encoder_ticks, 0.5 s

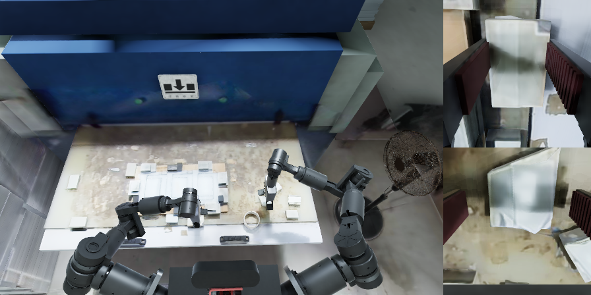R joints -44 53 53 -102 64 104 -23, 396 -249 15, -1 -7 -100, 100 -1 -1, 84. L joints 35 90 -42 -100 -50 112 -5, 301 113 25, 0 -2 -100, -100 -1 0, 46. Camera -101 17 1352, 53 -2 -85, -3 -100 1
1542,2653,2656,889,2774,3232,1789,84,2449,3072,1567,914,1476,3321,1993,46

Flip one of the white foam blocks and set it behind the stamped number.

1542,2653,2656,889,2774,3231,1789,44,2449,3072,1567,914,1476,3320,1993,58
